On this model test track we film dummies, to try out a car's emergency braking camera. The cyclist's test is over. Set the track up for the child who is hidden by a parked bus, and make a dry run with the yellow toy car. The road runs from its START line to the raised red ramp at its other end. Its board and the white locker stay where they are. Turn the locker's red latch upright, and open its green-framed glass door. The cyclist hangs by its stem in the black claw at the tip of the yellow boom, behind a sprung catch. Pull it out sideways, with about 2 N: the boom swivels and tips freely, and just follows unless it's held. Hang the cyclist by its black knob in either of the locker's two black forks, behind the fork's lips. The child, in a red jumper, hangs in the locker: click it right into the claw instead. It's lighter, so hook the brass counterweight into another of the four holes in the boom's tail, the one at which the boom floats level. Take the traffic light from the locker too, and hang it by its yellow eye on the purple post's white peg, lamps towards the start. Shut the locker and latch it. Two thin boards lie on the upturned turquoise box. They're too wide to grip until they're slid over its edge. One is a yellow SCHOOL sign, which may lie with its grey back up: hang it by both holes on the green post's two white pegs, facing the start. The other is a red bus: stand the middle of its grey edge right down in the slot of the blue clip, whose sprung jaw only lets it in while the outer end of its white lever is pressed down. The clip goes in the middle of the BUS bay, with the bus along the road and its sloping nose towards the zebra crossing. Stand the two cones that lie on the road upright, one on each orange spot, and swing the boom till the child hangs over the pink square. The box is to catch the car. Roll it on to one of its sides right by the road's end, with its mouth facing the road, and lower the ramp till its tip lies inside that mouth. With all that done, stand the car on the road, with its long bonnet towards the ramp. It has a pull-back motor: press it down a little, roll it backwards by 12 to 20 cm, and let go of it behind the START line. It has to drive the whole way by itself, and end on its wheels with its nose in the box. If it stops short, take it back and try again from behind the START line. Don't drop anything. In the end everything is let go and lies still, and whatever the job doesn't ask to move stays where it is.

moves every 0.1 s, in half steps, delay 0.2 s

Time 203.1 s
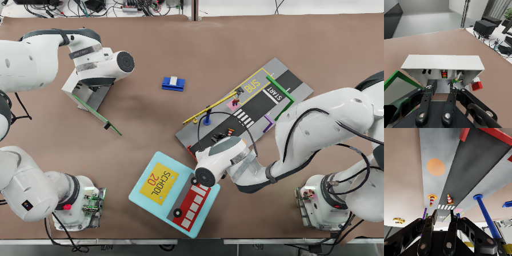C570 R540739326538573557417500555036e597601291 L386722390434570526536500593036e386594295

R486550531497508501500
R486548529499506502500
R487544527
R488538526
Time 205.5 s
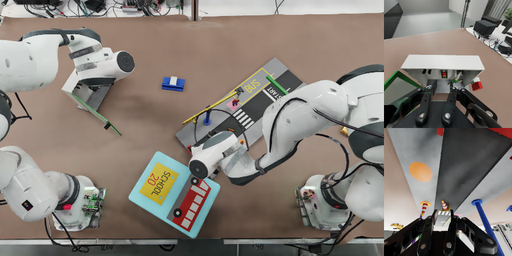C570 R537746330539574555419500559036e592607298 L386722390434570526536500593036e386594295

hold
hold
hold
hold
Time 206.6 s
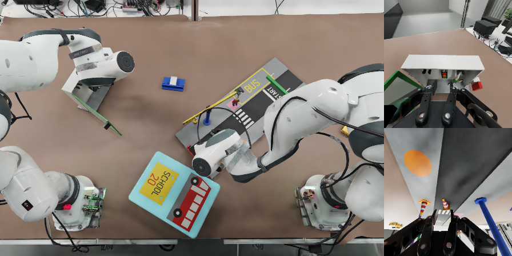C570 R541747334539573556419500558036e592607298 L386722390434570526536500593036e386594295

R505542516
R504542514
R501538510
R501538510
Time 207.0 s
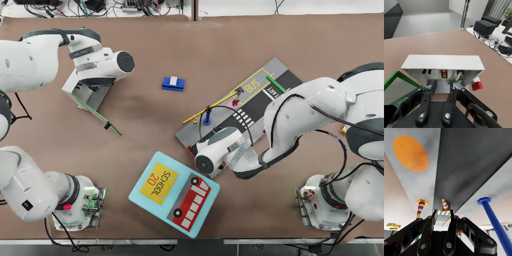C570 R542750336539573556418500558036e592608299 L386722390434570526536500593036e386594295

R500538512
R501538514
R503540515
R502536513
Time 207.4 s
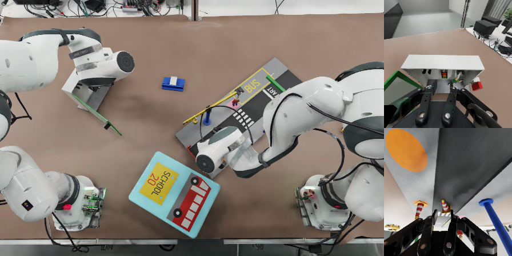C570 R543751337539573556418500558036e592608300 L386722390434570526536500593036e386594295

R500534509
R497530505
R497528505
R495526504
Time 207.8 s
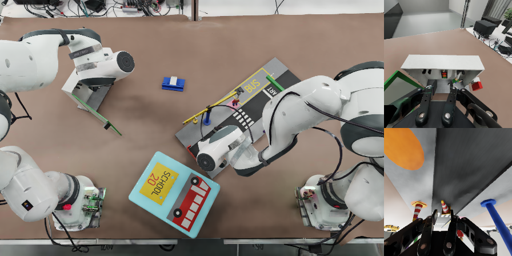C570 R544753338539573556419500558036e591609301 L386722390434570526536500593036e386594295

R495526504
R497524505
R495518504
R493510505
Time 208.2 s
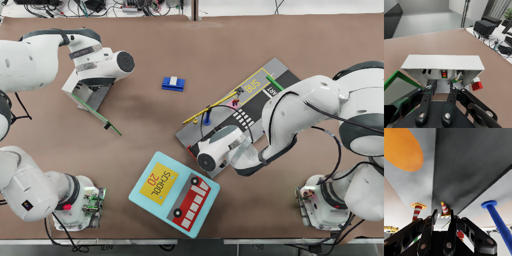C570 R544755338539574555419500558036e591610302 L386722390434570526536500593036e386594295

R491502504
R492498502
R497496501
R500496500
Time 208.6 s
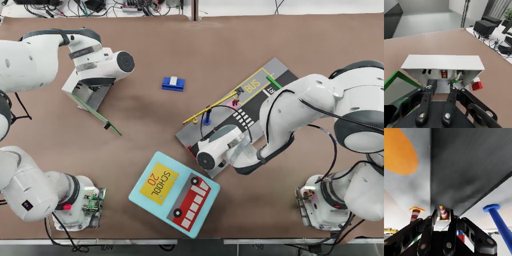C570 R543757339539574554419500559036e590611304 L386722390434570526536500593036e386594295

R503496499
R503496499
R503496499
R503496499
R503496499
R503496499
R503496499
R503496499
R503496499500500500464
R501496498500500500464
R501496498500500500464
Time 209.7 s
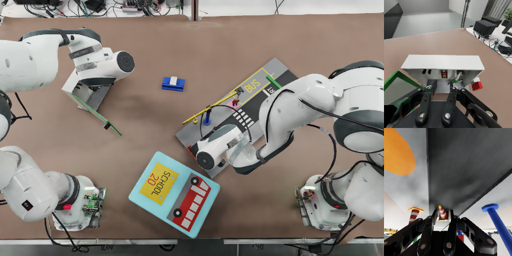C570 R543757339539574554419500559036e590611304 L386722390434570526536500593036e386594295

R501496498500500500478
R501496498500500500478
R501496498500500500478
R501496498
R501496498
R501496498
R501496498
R501496498
R503496499
R503498499
R504498497
R504500497
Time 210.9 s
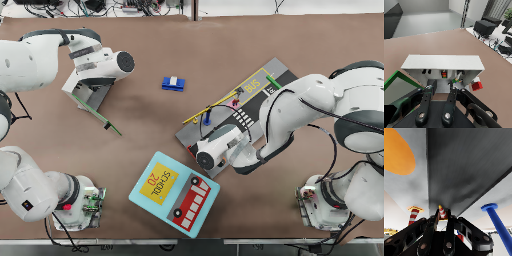C570 R543756339539574554419499559023e590611304 L386722390434570526536500593036e386594295

hold
hold
hold
hold
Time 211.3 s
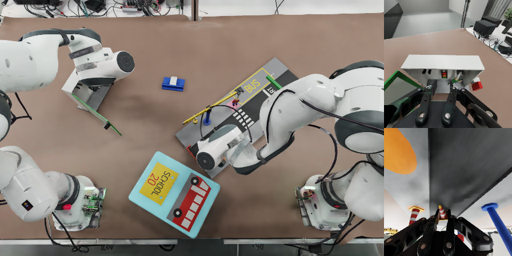C570 R543756339539574555419500559023e591610303 L386722390434570526536500593036e386594295

R499476497
R497452494
R493438492496500503490
R491432491494500503490
R491450488485500510490
R491472488478500515490
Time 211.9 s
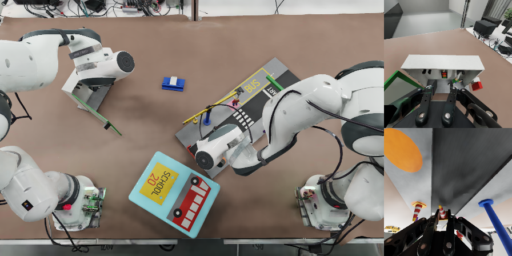C570 R542749337539575553419500559023e593607300 L386722390434570526536500593036e386594295

R489494487472502521490
R489504487469502524490
R484508484465502527490
R477506479461502529490
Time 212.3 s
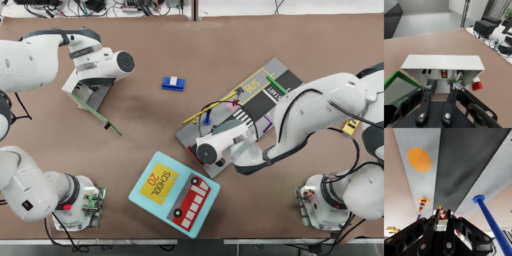C570 R540745334533583544419500559023e599602297 L386722390434570526536500593036e386594295

R477502480463500530490
R477500483467500527490
R481498485470500525490
R482498483471502523490
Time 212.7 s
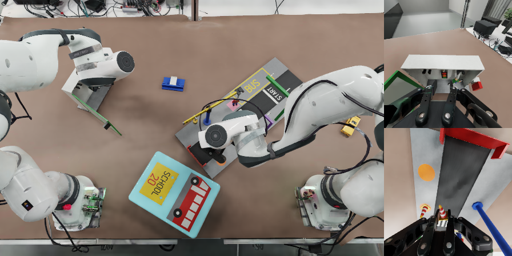C570 R536747331521594527420501560023e605600298 L386722390434570526536500593036e386594295

R482496483472502526490
R483494486472502526490
R485492490472502526490
R487490491473502524490
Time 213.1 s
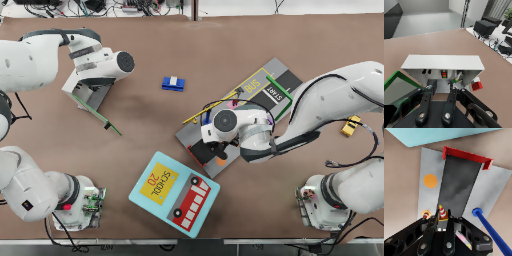C570 R534747327511599511420502560022e609599298 L386722390434570526536500593036e386594295

R487490491475502525490
R487488491475502525490
R489488492475502525490
R489486494475502525490
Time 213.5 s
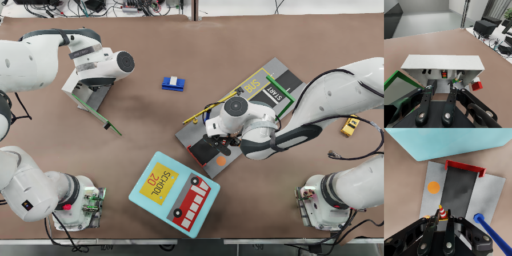C570 R533746323500600496420503560022e613598300 L386722390434570526536500593036e386594295

R491484495476502528490
R489484496476502528490
R487484495473504529490
R483484493473504529490
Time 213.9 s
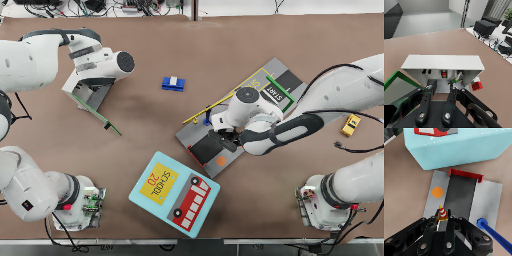C570 R534745320490598482420503560022e618597301 L386722390434570526536500593036e386594295

R477484492469504531490
R473482490468504533490
R472476489465506535490
R473470487461506538490
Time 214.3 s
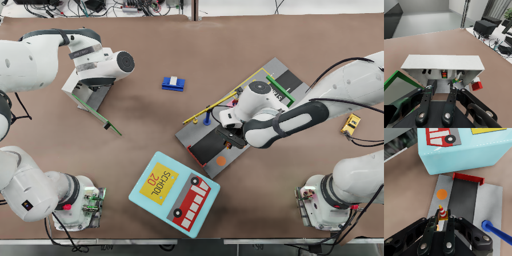C570 R537744318482594471420503559022e625598306 L386722390434570526536500593036e386594295

R473466487461506538490
R469464490461506538490
R466462491461506538490
R465462490464506537490
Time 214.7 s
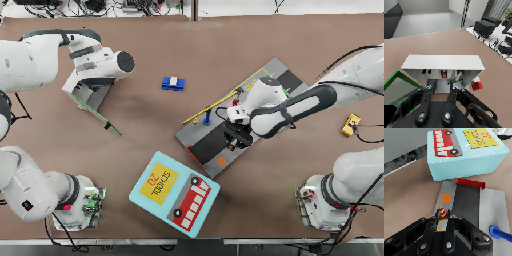C570 R540743315472586457420503559022e635603315 L386722390434570526536500593036e386594295

R456472481467508536490
R449484477470508534490
R448494474473508529490
R450498479478508524490
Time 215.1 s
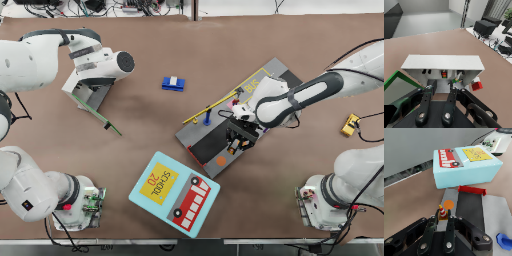C570 R539742310462574445419503559022e644610324 L386722390434570526536500593036e386594295

R448502490485508519490
R449504497491508516490
R452504504496508511490
R457502508499508511490
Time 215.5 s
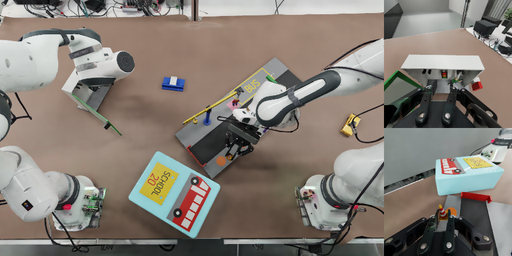C570 R536744304458567439419503559022e647618331 L386722390434570526536500593036e386594295

R458502511500508509490
R459504512500508509490
R462504511498508508490
R465500515497508510490
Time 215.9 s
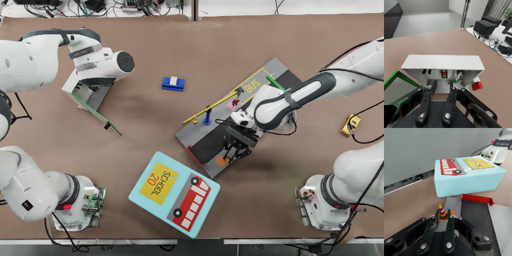C570 R535745302457567439419503559022e646620333 L386722390434570526536500593036e386594295

R465496518497508510490
R466492520497508510490
R468492521497508510490
R467492523498508508490
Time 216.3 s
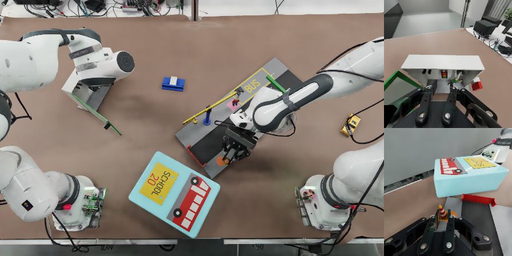C570 R534746301457566439419503559022e645621334 L386722390434570526536500593036e386594295

R471492520498506508490
R476494514496504507490
R486496508
R494498503
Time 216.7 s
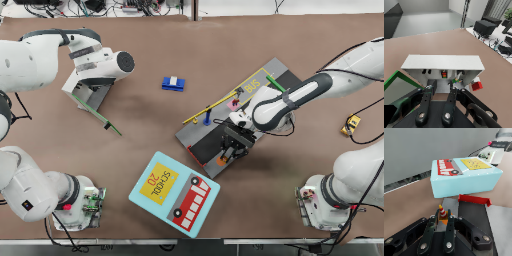C570 R531746303454565440421501561022e646623335 L386722390434570526536500593036e386594295

hold
hold
R505500498
R505500498
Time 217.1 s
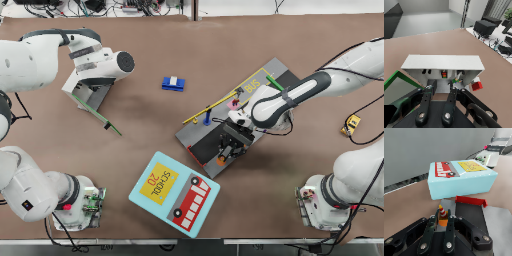C570 R529745304452563439422500562022e647625337 L386722390434570526536500593036e386594295

R505500498
R505500498
R505500498
R505500498
R507500499
R506512501
R506520501
R506528501
R505530503
R502526505
R498524508
